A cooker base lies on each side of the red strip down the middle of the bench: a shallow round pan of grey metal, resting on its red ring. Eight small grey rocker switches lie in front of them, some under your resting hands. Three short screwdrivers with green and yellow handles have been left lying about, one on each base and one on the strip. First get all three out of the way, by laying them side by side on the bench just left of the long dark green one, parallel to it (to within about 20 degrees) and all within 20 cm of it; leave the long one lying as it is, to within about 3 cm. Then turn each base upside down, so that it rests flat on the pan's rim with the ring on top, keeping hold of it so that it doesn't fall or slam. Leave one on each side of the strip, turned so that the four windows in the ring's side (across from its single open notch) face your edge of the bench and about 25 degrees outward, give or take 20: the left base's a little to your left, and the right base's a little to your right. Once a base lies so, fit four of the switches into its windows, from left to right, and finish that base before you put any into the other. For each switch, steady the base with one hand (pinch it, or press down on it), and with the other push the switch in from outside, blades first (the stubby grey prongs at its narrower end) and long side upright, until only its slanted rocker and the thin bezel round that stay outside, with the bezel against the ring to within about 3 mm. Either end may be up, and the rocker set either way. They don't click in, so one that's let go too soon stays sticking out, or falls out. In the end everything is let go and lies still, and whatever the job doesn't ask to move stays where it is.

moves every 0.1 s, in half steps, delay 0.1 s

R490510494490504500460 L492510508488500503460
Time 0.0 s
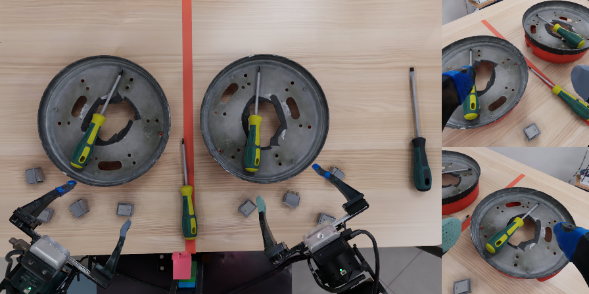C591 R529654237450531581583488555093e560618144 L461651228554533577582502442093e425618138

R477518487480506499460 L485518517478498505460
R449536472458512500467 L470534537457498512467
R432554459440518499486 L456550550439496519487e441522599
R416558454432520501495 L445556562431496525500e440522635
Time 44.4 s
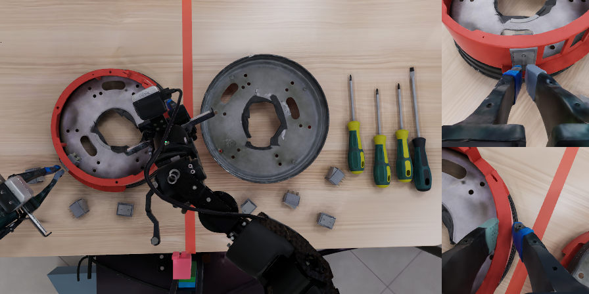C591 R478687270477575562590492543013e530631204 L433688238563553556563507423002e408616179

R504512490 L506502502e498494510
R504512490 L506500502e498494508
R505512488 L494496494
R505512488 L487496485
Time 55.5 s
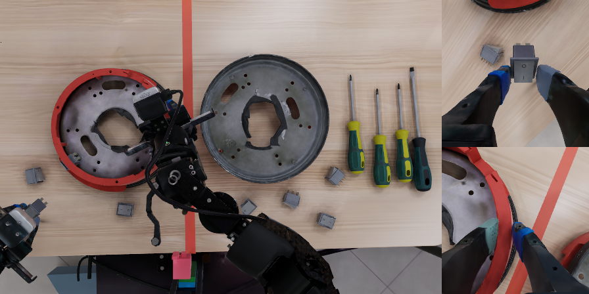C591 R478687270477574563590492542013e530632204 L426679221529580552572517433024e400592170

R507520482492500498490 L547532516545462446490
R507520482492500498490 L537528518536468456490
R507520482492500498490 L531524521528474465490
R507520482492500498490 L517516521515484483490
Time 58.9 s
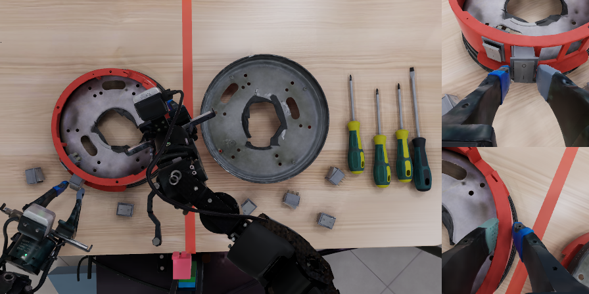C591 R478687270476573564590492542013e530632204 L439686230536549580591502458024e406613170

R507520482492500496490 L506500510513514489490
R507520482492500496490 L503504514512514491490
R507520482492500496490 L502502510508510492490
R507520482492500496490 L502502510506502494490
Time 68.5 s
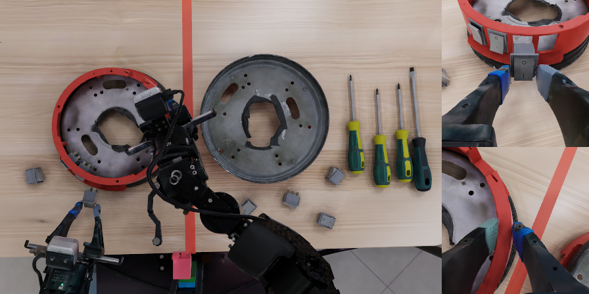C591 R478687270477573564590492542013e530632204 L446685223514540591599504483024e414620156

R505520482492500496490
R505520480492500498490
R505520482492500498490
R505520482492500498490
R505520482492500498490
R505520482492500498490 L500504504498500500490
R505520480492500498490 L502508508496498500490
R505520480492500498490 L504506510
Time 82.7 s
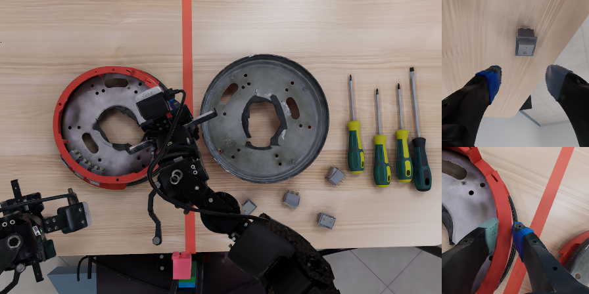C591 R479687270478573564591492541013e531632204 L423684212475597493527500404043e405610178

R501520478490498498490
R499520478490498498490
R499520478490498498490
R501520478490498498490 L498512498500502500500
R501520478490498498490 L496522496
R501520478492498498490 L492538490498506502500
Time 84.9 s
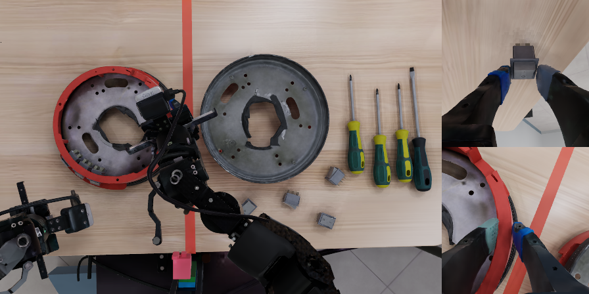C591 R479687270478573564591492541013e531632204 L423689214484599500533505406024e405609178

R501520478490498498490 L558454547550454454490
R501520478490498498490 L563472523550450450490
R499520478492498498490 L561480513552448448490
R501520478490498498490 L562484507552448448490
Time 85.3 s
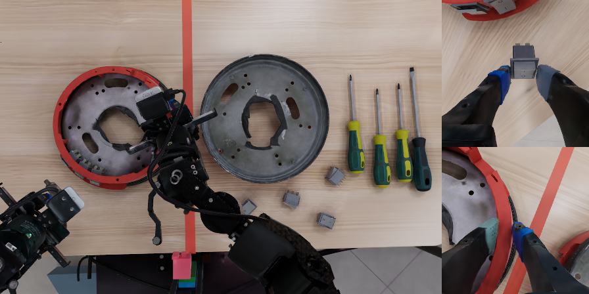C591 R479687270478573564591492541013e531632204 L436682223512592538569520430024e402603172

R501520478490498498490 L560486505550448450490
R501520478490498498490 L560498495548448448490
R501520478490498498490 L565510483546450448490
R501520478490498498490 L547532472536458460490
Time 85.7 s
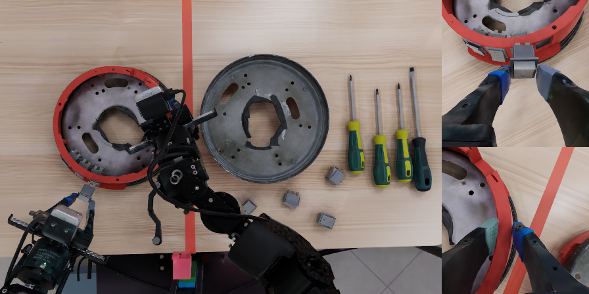C591 R479687270478573564591492541013e531632204 L449679225521562575594508467024e405609166

R501520478492498498490 L537542472530464467490
R501520478490498498490 L515534487517478483490
R501520478490498498490 L504520500504490494490
R499520478490498498490 L494504510e511508488
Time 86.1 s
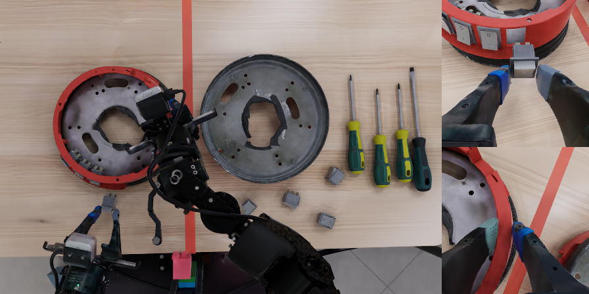C591 R479687270478573564591492541013e531632204 L454686221516549585598497483024e413620159

R501520478490498498490 L498498508e509504488
R501520478490498498490
R501520478490498498490
R501520478490498498490
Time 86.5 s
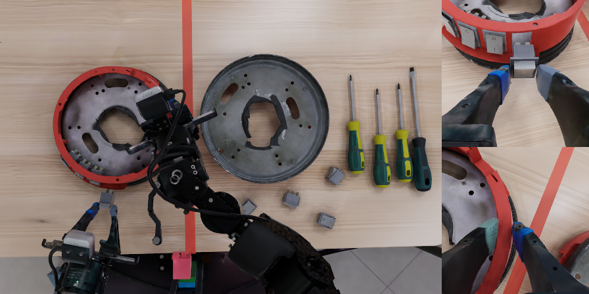C591 R479687270478573564591492541013e531632204 L454686222515548586599497484024e414621158

R501520478490498498490
R501520478490498498490
R499520478490498498490
R501520478492498498490 L502498506498502500490
R501520478490498498490 L503498512494506502490
R501520478490498498490 L501496512496504502490
R501520478490498498490 L499494514
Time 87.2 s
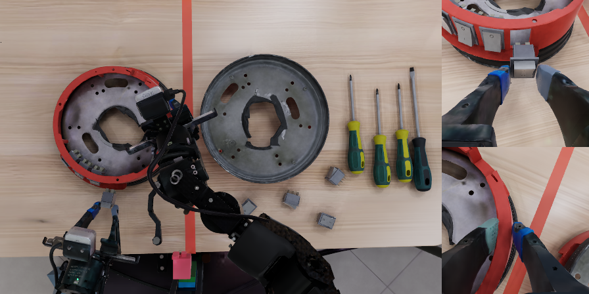C591 R479687270478573564591492541013e531632204 L454686223517551584598497482024e414621158

R501520478490498498490 L500498510
R501520478490498498490 L497498512
R501520478490498498490 L498498510
R501520478492498498490 L500500510e506504492
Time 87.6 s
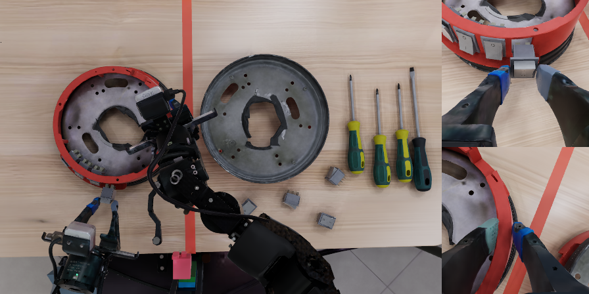C591 R479687270478573564591492541013e531632204 L454686225517551584598497482024e414621159

R499520478490498498490 L502500510e508506492
R499520478490498498490 L502504506
R501520478492498498490 L504510502
R501520478490498498490 L504508504
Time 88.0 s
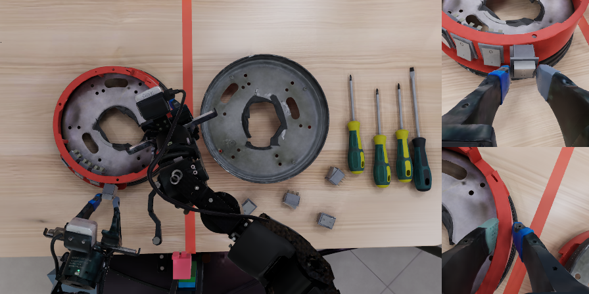C591 R479687270478573564591492541013e531632204 L455686226517551584598497482024e415622158

R501520478490498498490 L502504506
R501520478490498498490 L496496506
R501520478492498498490 L492492506
R501520478490498498490 L490494504
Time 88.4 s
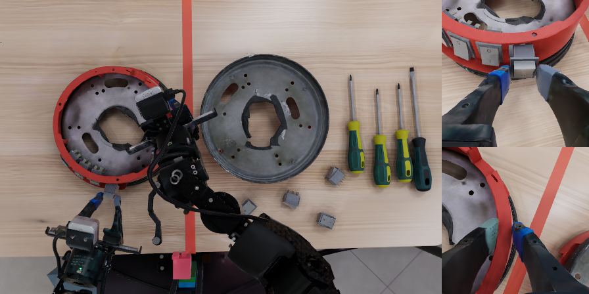C591 R479687270478573564591492541013e531632204 L455687226517551584598497482024e415623158

R501520478490498498490 L492494506
R501520478490498498490 L492496506
R501520478490498498490 L496496508506496500490e511506486
R501520478490498498490 L498498510510492502490e523516483
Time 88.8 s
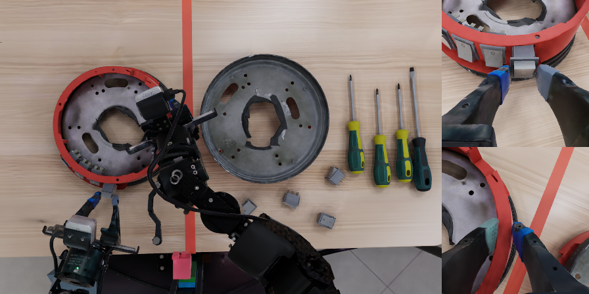C591 R479687270478573564591492541013e531632204 L455686227517551584598497482024e416623158

R501520478492498498490 L499502512516486503490
R501520478492498498490 L502506510518484503490
R501520478490498498490 L500504506512488503490
R501520478490498498490 L500504508506488502490
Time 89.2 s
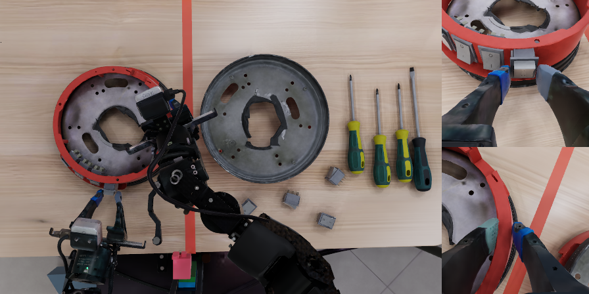C591 R479687270478573564591492541013e531632204 L455687228509543590600499491024e422627155

R501520478490498498490 L501504512508484502490
R501520478490498498490 L503504512508482502490e545524486
R501520478490498498490 L502504508504490502490e531514489
R499520478490498498490
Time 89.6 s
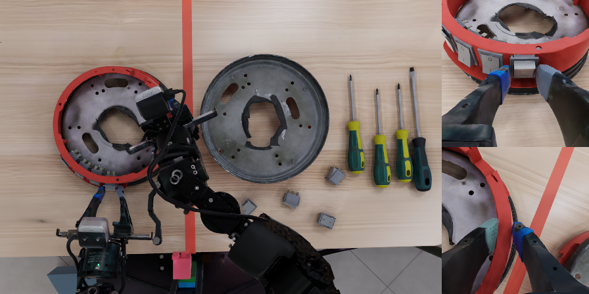C591 R479687270478573564591492541013e531632204 L456687231499539592600501501024e427630154

R501520478490498498490
R501520478490498498490
R501520478492498498490
R501520478490498498490
R501520478490498498490
R501520478490498498490
R501520478492498498490 L500500500500500500514
R499520478492498498490 L500500500500500500505
R499520478490498498490 L499498488
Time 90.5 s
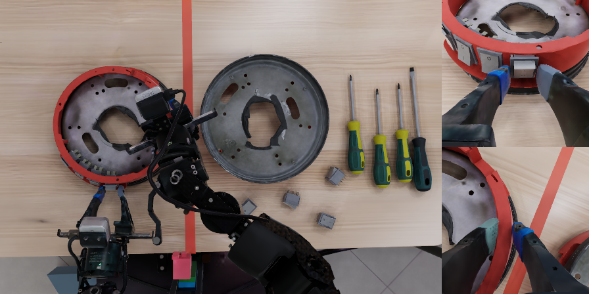C591 R479687270478573564591492541013e531632204 L456688230499539592600501500032e428631153

R501520478490498498490 L499498474
R499520478490498498490 L493498472502506500500e499488474
R501520478490498498490 L487496479504512500500e491484480
R501520478490498498490 L472498495506520498500
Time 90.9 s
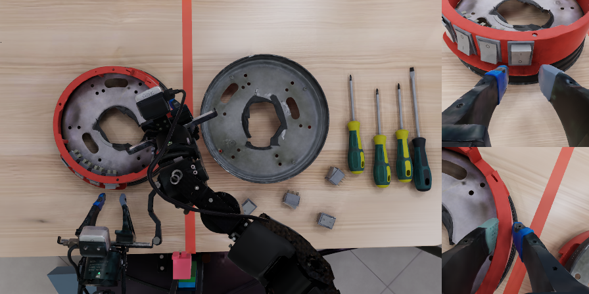C591 R479687270478573564591492541013e531632204 L456687226504538593600500496029e427629151

R499520478490498498490 L466500502508530500500
R501520478490498498490 L470502509506518504500
R501520478490498498490 L483500515502506502500
R499520478490498498490 L499498516
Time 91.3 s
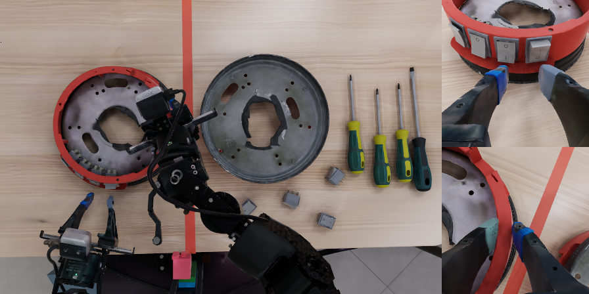C591 R479687270478573564591492541013e531632204 L451688227516534593599500483029e423627152

R501520478492498498490 L501496518
R501520478492498498490 L501498516
R501520478490498498490 L501500516
R501520478490498498490 L502500510
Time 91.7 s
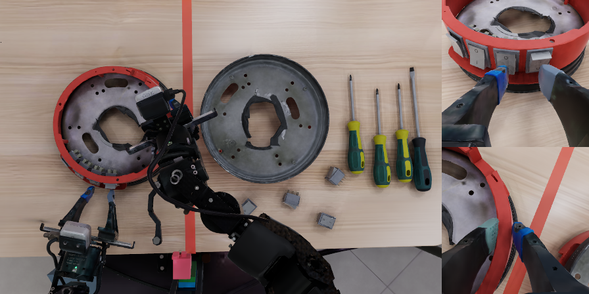C591 R479687270478573564591492541013e531632204 L451687230517534593598500482029e423627154

R501520478490498498490 L502498508
R501520478490498498490 L500496498
R499520478492498498490 L499494486
R501520478492498498490 L491494480502502500500
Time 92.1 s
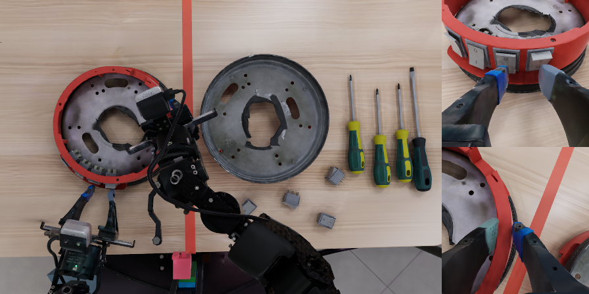C591 R479687270478573564591492541013e531632204 L452688229517534592598500482029e422627154

R501520478490498498490 L483494475500506502500
R499520478490498498490 L461492482500524502500
R501520478490498498490 L447488487500538500500
R501520478490498498490 L438492497500534504500
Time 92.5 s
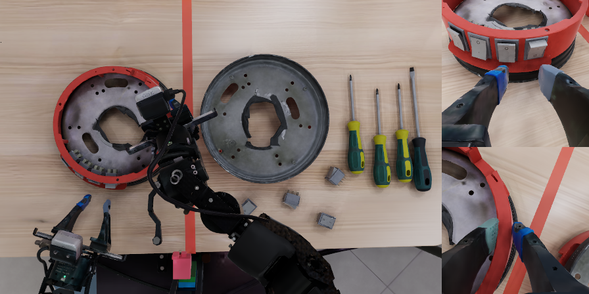C591 R479687270478573564591492541013e531632204 L447686224532534588594498467029e418623154

R501520478492498498490 L450492506502526504500
R501520478490498498490 L474496505502514502500
R499520478490498498490 L486500503
R501520478492498498490
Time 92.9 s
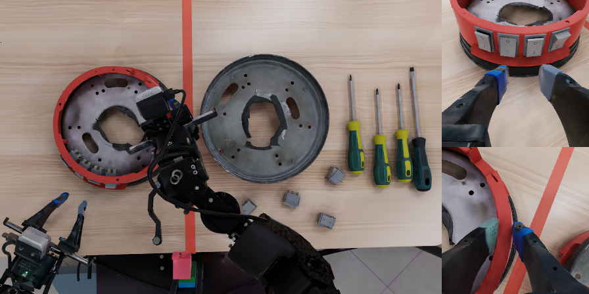C591 R479687270478573564591492541013e531632204 L440686225540534585590500457029e413620157

R499520478490498498490
R501520478490498498490
R501520478490498498490
R501520478490498498490
R499520478492498498490
R501518482492498498490
R501514484492498498490
R501510488496498500490
R500504494498500500490
R500500496498500500522
R500496498500500500522
R498482502502500500517
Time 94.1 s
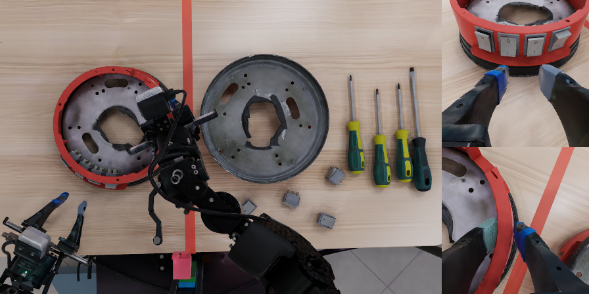C591 R480688269478575562591493541032e531632204 L440685225541534585590500457029e413619158

R496464508
R500442506504500502500
R512426507
R546434508500508504500
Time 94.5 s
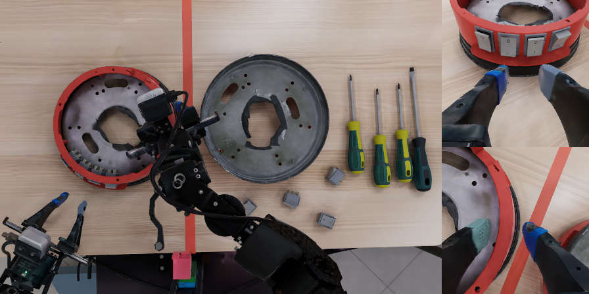C591 R481682267478577559591495541033e536631203 L440685225541534585590500457029e413619158

R580452504494516506500
R612474497486524507500
R627488488482526509500e570502455
R633494484482528509500e567500447
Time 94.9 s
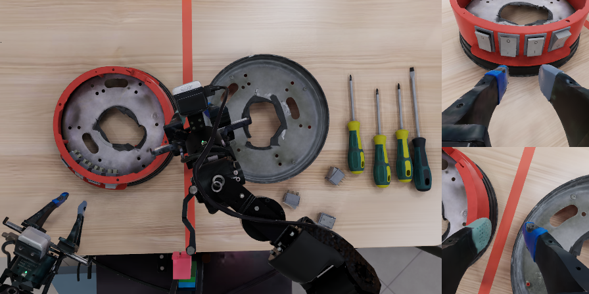C591 R499676266480583552596505528033e548630201 L440685225541534585590500457029e413619158

R633498480480528509500
R631498478478526507500
R635494486480526505500
R633492486482526505500
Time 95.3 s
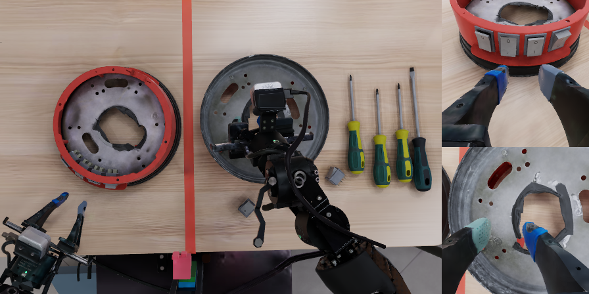C591 R523677261482590540598516508033e560628193 L440685225541534585590500457029e413619158

R633494484480526505500e543478470
R633496484480526505500e535478478
R625498486480526505500
R595498488486520503500
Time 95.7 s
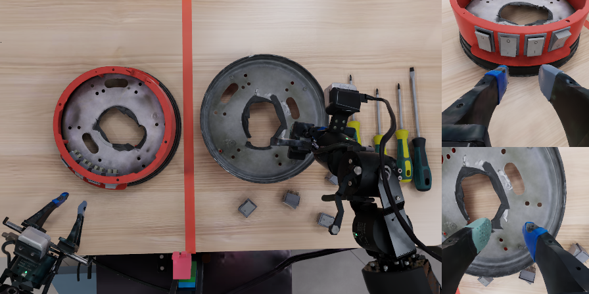C591 R547677256481594528597522488033e567623189 L440685225541534585590500457029e413619158

R568496497492514500500
R532496501
R512496505
R500492508
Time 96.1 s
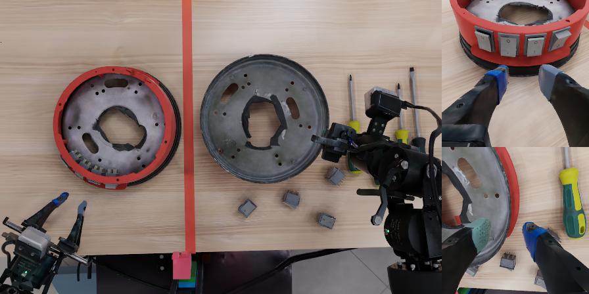C591 R556677254483596524596522481033e570621188 L440685225541534585590500457029e413619158

R500492510
R500492510
R498492508
R498494506
R500496506
hold
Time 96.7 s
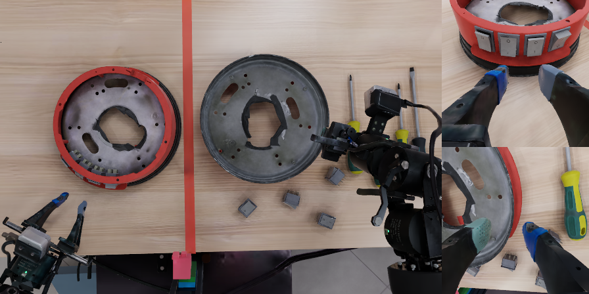C591 R555676255482595525596522482033e570621188 L440685225541534585590500457029e413619158

hold
hold
hold
R500512502
R498522504500498502500
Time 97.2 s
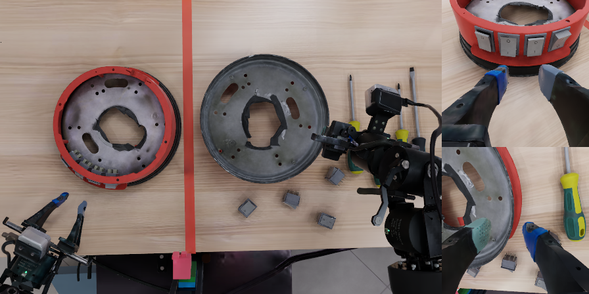C591 R556676256483595525596522481033e569621189 L440685225541534585590500457029e413619158

R494538508
R488550509
R486546509
R486536507500498504500
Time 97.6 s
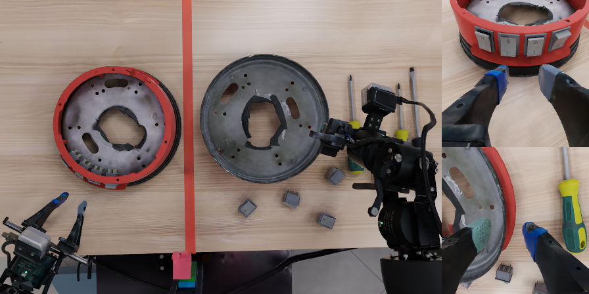C591 R556684257483595525596522482033e567623191 L440685225541534585590500457029e413619158

R490522508
R492516504
R494508502500500502466
R492504502500500502466
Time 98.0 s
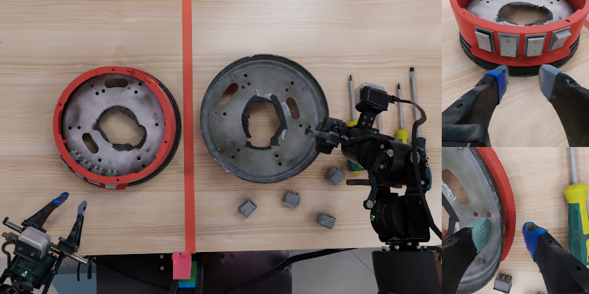C591 R555687258482595525596523482020e565624192 L440685225541534585590500457029e413619158

R494502502500500502480
R496504500
R496504500
R496504498
